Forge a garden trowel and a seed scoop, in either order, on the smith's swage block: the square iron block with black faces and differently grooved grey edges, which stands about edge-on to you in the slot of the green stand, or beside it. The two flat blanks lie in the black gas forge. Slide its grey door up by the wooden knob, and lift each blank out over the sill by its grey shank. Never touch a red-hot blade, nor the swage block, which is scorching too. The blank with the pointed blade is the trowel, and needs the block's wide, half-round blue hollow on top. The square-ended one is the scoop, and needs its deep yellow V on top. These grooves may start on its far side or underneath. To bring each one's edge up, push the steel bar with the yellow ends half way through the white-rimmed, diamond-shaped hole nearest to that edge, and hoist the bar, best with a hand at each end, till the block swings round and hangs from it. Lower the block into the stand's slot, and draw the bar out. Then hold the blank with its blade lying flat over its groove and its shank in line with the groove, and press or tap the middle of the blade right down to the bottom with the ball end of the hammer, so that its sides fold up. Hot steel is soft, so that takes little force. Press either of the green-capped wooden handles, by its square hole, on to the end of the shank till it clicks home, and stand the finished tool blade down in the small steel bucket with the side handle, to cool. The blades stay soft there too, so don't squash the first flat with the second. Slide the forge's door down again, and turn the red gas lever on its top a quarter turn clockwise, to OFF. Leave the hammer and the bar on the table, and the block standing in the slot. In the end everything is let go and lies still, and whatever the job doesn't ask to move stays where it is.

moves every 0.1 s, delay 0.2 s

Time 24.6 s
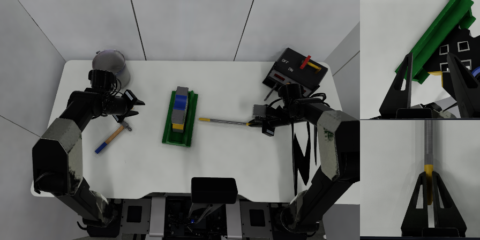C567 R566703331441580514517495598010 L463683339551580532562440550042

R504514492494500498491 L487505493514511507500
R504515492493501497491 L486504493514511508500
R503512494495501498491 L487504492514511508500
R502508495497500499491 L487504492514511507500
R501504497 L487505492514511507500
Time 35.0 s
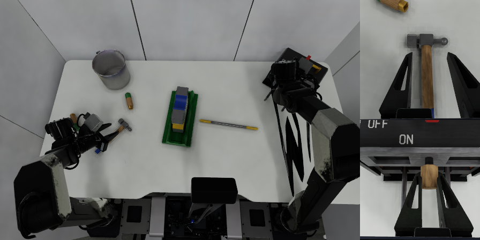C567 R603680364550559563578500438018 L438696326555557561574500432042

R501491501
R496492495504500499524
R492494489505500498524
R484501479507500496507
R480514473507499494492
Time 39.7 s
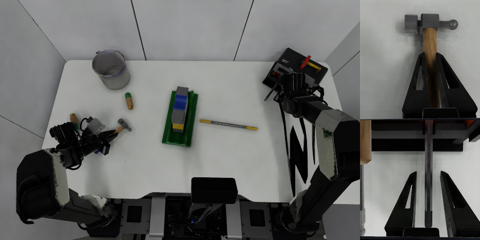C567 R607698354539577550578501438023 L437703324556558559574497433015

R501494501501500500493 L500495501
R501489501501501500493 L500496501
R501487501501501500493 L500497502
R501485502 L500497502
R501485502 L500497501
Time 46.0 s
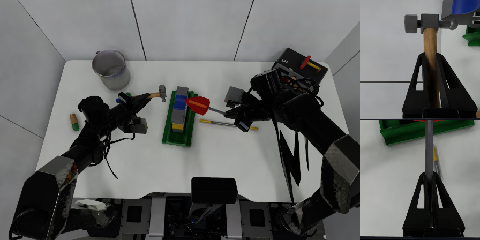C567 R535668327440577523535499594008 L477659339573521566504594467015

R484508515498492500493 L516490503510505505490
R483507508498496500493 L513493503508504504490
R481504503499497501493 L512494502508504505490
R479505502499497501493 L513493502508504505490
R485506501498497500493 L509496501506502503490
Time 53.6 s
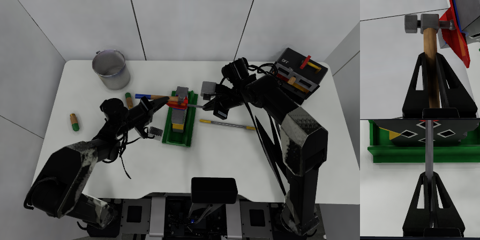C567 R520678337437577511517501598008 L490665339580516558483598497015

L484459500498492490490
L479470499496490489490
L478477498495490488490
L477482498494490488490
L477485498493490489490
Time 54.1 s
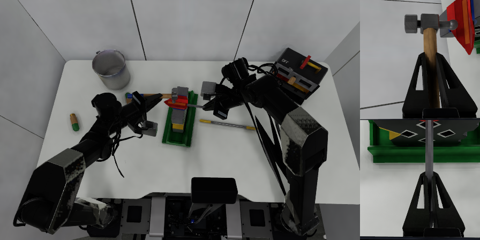C567 R520678337437577511517501598008 L484660339575522562492596475015

L477487497493490489490
L477487497493489488490
L477489497493489489490
L478491497493490489490
L478492497493490489490
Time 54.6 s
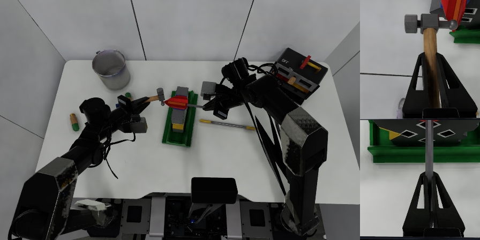C567 R520678337437577511517501598008 L473665338568529568514586450015

L478494496493490489490
L478495496493490490490
L479497496494490490490
L479498496493490490490
L479500496493490490490
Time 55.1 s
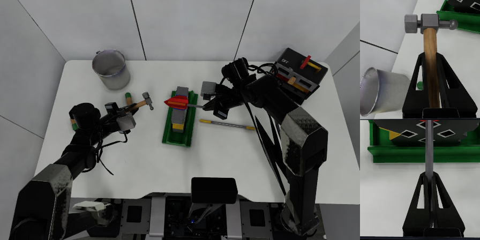C567 R520678337437577511517501598008 L462671336560537571537566434015

L478502497493490490490
L479504496493490490490
L479507496492490491490
L479509497492490491490
L478511497491490491490
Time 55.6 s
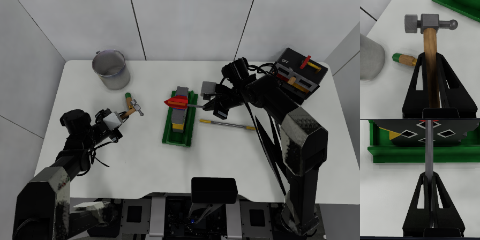C567 R520678337437577511517501598008 L452681332555546570558540429015

L478513497491490491490
L478515497491490491490
L478516497492490492490
L485507501497494495490
L489506503499496497490
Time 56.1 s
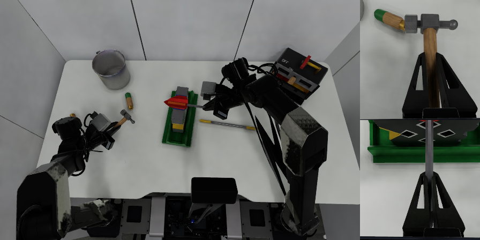C567 R520678337437577511517501598008 L442693327552555566573511433015

L490507504500496498490
L490507504500496498490
L492502505502497499490
L494500507504498500490
L495499509505499501490
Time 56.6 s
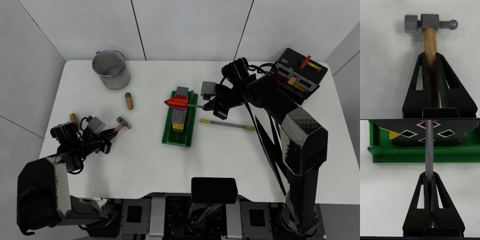C567 R520678337437577511517501598008 L438702324551559562578497438015

L496499508505499501490
L497497508505499501490
L497497508505500501490
L497496508505500502490
L497496508505499502490
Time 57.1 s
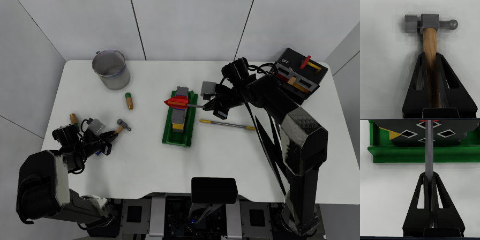C567 R520678337437577511517501598008 L437706324551559562579495439015

L497498507505499502490
L497497507504499502490
L497497506503499501490
L497496505503499501490
L497496505503499502490
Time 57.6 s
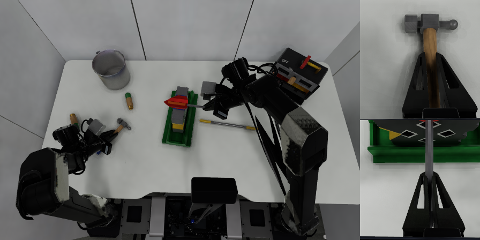C567 R520678337437577511517501598008 L436706326551557564579498439015

L497496505502499502490
L497496505
L497496504
L498496503
L499496503
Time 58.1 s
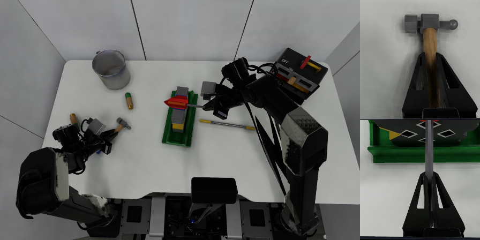C567 R520678337437577511517501598008 L436706326550557564579498439015

L499497502
L500498502
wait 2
R500496500 L500499500501500500529
R500492500 L500499500501500500529
R499484500 L500496500501500500523
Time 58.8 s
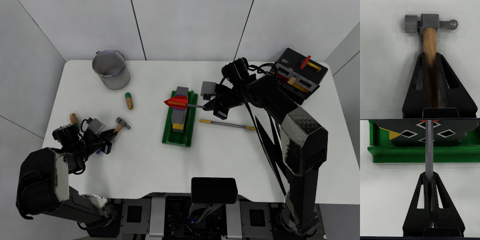C567 R520678337437577510517501598008 L436706326550558565580499440017

R499477501 L500493500500501499505
R498477503 L501484502499499500500
R498482503502500502493 L501476506500497500500
R498490502 L503476513499493501500
R498495501 L505481518496489502500
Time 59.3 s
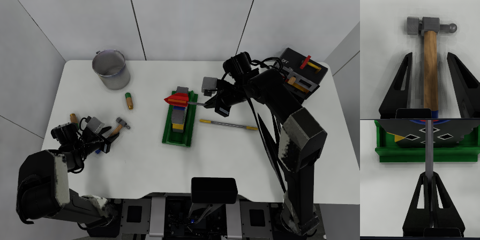C567 R521672336438577510518502598008 L435703327549559565581497442043

R499497501 L509488522495487502505
R499497501 L511493524494486502505
R499497501 L512497524493486502500
R499496500 L512498525493486501500
R499497500 L512500525492486501500
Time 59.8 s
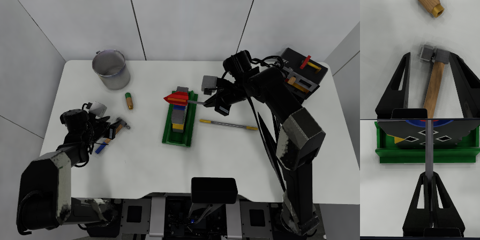C567 R520671337437577510517502598008 L437697336529566569594495465047

R499497500 L511501526491485501500
R500498500 L512501526491485501500
L512501527491485501500
L511502525491486501500
L510502523492488502500
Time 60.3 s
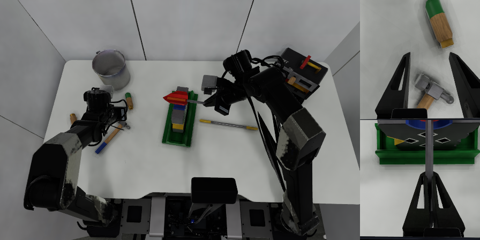C567 R520670337437577510517501598008 L440696348507576564600494496047

L508503517494492501500
L507503514495494501500
L504503511495493501500
L505502511496494500500
L505502509497495500500
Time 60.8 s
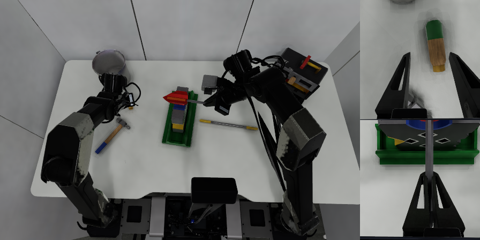C567 R520670337437577510517501598008 L443696357493583556599497516047

L504502508497496501500
L504502508497496501500
L503502508497496500500
L503503506498497500500
L502502503
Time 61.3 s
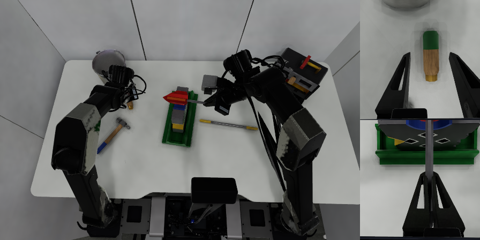C567 R520670337437577510517501598008 L445696361488585551597499526047

L502502501
hold
hold
L501506500
L502511500
L502519499
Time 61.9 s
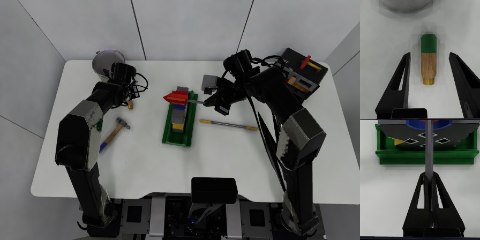C567 R520670337437577510517501598008 L445696362486586550596499528047

L501526498
L501525498
L500521498
L501512499
L500507499
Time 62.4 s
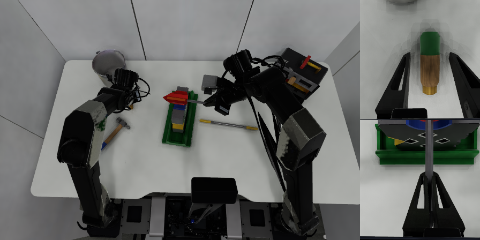C567 R520670337437577510517501598008 L445705362486586550596499528047

L501503500
hold
L501501500499500500460
L500501500499500500460
L500501500500500500466
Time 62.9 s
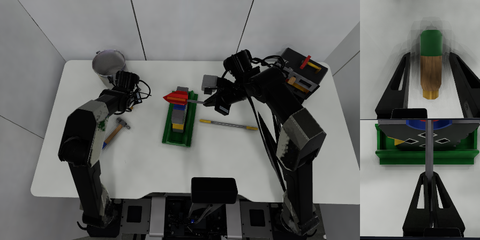C567 R520670337437577510517501598008 L446707362486586549596499528040

L500501500500500500478
L500500500500500500478
L500500499499500500478
L500497499
L500495499
L500488501
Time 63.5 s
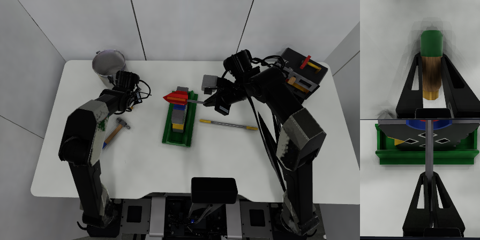C567 R520670337437577510517501598008 L446707362486586549596500528023

L501481501
L501481502
L501483502
L500489501
L500494501
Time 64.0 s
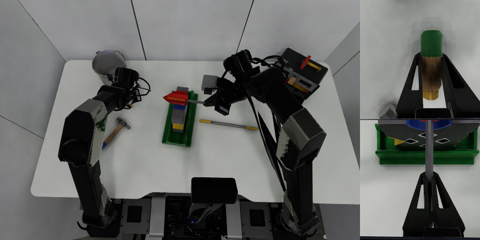C567 R520670337437577510517501598008 L446703361486587547596501528023

L500496500
L500497500
L500497501
L500497501
L500497500
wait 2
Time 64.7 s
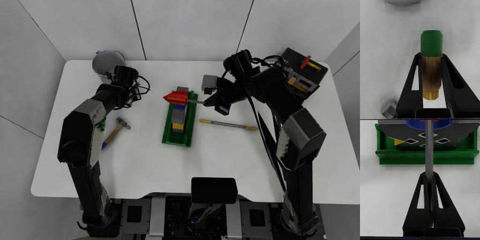C567 R520670337437577510517501598008 L446701362486587548596500528023

hold
hold
R499499500503498501493 L504495498501503498490
R498498500504497502493 L507490497503505496490
R498496500507494504493 L513478493505508494490
R496496500510491506493 L518470491507510492490
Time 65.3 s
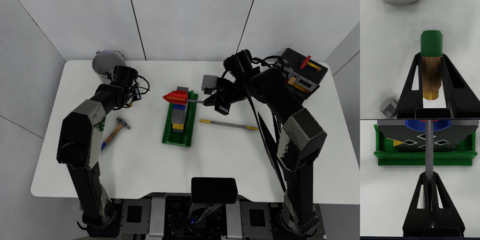C567 R520670337436576511516499599008 L447700361489587548596498527023

R498497500507494504493 L514473493506508494490
R499497500507494504493 L515473493507509494490
R498497501510492505493 L518471491507511492490
R499497500509493505493 L517474491506510493490
R498496500508493505493 L517469491507509493490
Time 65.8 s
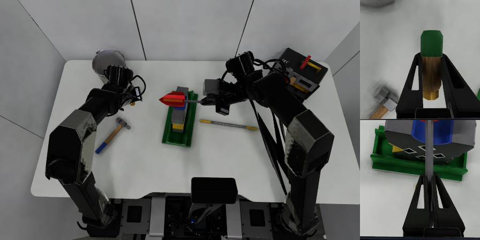C567 R517668337428568513503485599008 L454689357507583556598484511023

R497496500510492505493 L519469490508511492490
R497496500509494505493 L517472491507510493490
R497496499509494505493 L516471491507510493490
R496496499510492505493 L519469490507511492490
R497496499509493504493 L517472491507510493490
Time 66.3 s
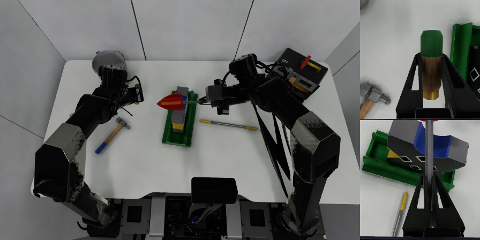C567 R515666337421559513492468595008 L462676352527575560595471493023

R497496499509493504493 L517470491507510492490
R495495499511493506493 L519468491508511491490
R496496499509494505493 L516471492507509493490
R496497498509493504493 L516470491508510493490
R495496498511493505493 L519468490508511492490
